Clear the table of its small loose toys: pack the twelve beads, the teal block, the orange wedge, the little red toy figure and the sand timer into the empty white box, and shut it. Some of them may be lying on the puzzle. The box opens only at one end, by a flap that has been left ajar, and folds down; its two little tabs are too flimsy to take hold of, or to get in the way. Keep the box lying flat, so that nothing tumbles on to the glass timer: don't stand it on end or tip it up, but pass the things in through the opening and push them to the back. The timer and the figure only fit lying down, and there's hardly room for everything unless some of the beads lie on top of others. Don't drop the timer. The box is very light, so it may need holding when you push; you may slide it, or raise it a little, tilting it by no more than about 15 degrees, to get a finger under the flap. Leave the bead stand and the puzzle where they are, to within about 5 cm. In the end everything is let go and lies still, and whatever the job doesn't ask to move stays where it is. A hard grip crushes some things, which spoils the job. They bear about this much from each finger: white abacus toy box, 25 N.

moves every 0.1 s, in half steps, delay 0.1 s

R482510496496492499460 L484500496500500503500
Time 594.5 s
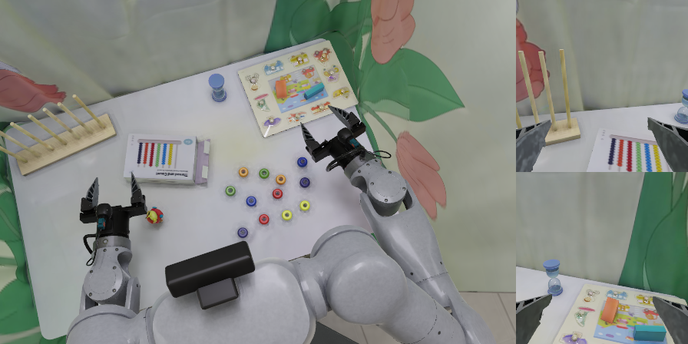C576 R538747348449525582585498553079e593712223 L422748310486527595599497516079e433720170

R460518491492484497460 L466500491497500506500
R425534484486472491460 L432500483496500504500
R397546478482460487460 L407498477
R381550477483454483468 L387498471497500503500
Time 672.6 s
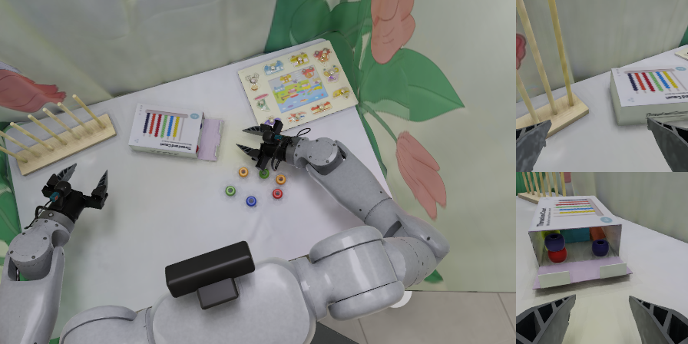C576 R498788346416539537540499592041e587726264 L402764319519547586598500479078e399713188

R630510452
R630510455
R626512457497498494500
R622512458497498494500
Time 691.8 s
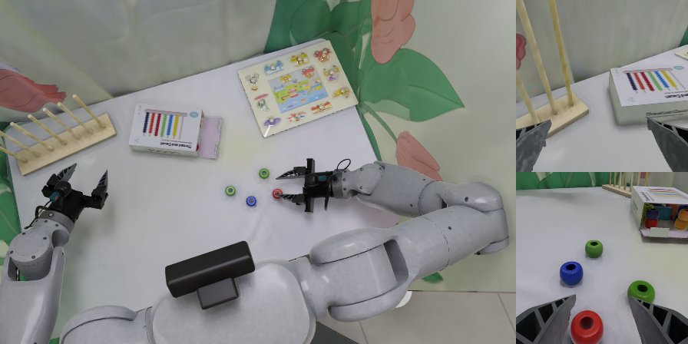C576 R517789311409540506506499600041e603698278 L402764319519547586598500479078e399713188

R510502490
R503502497
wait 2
R494516497
R490532496
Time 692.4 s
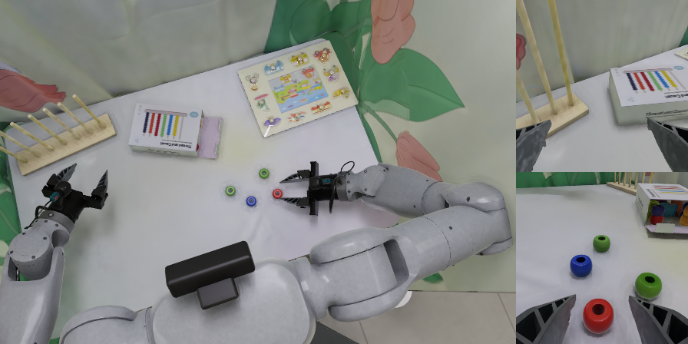C576 R519791310409541505505500600041e603698277 L402764319519547586598500479078e399713188

R484536496
R483534500
R489520503501500501493
R493508501501500501493
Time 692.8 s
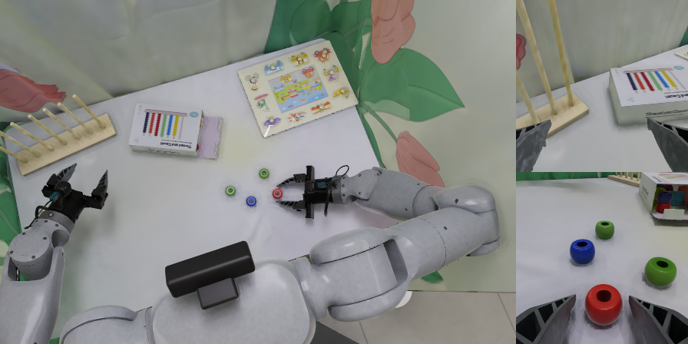C576 R516797310409541505505500600039e601703277 L402764319519547586598500479078e399713188

R497504503500500500479
R499504501500500500482
R499484501500500500490
R500464503500502500491
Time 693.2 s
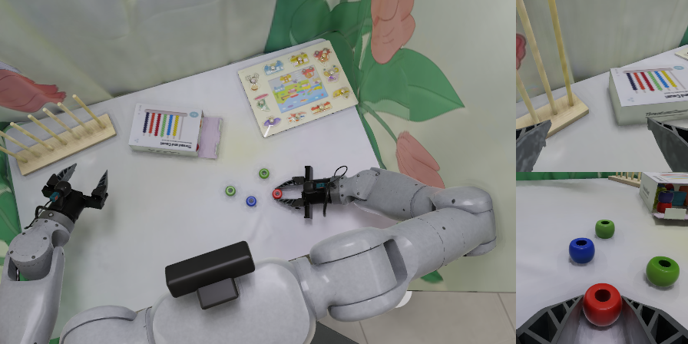C576 R516797310409541505505500600028e601703278 L402764319519547586598500479078e399713188

R482448521500502500491
R463444539
R435462568
R418484585503502503490
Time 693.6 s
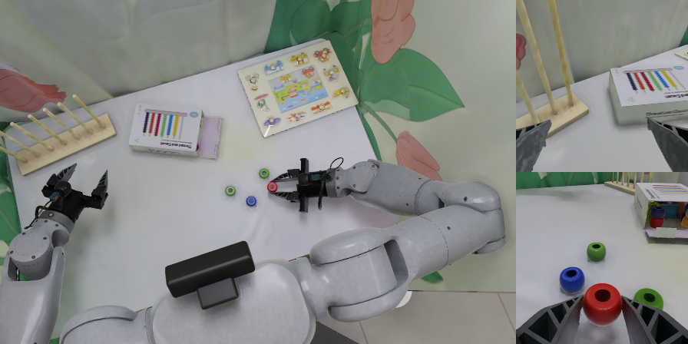C576 R509789316410542505506501600028e600702279 L402764319519547586598500479078e399713188

R405492592504504504490
R404492590503504503490e443570522
R404494590e435570525
R401496590501504504490
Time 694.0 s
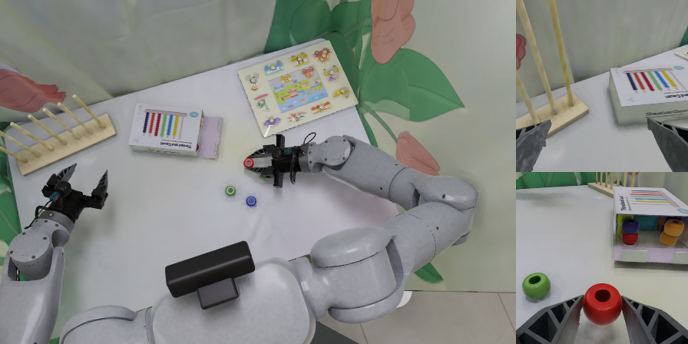C576 R492789334410542507508500600028e590713285 L402764319519547586598500479078e399713188

R406504585501504504490
R411504580501504504490
R435506559
R452502539
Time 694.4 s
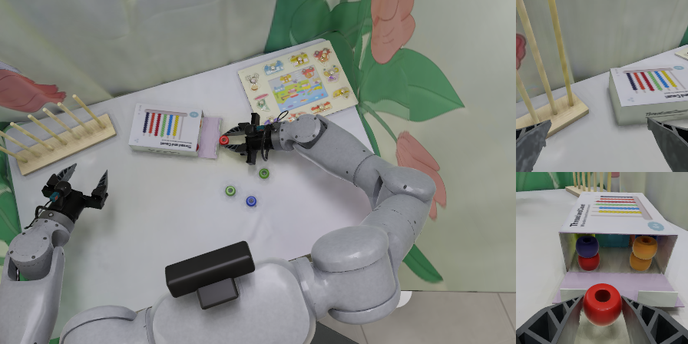C576 R476791349409541510511500599028e577722291 L402764319519547586598500479078e399713188

R477502520
R490498507
hold
hold
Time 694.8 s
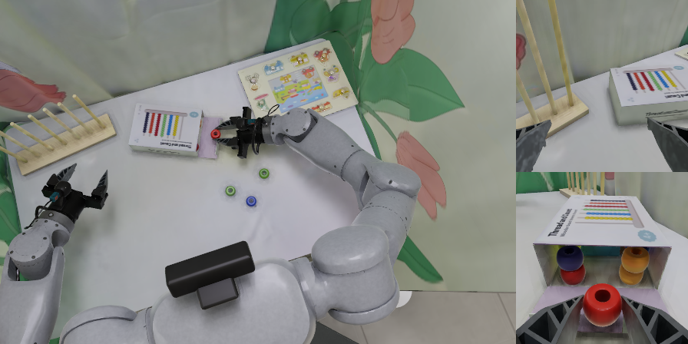C576 R473791351409541510511500599028e571724293 L402764319519547586598500479078e399713188

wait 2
R486504500
R470508501
R455510503
R448512504
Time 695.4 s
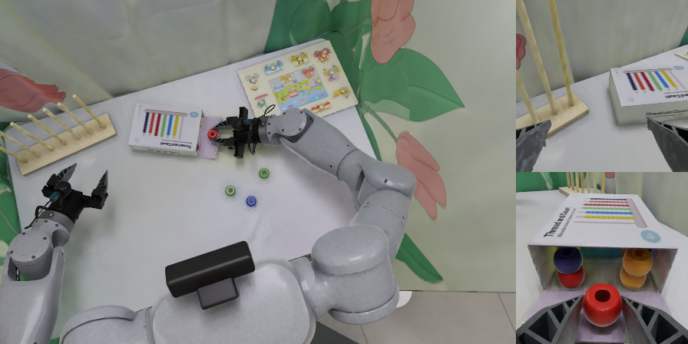C576 R470792351409541510511500599028e569724294 L402764319519547586598500479078e399713188

R448510504
R450508504
R463510506
R472512503
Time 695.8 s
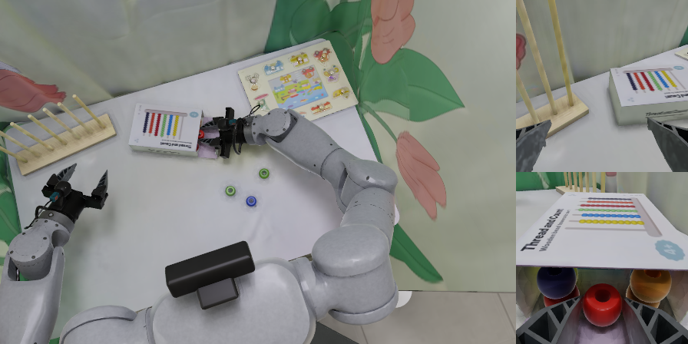C576 R461795352409541510511500599028e561727296 L402764319519547586598500479078e399713188

R484510501500502500514
R490504501501500501507
hold
hold
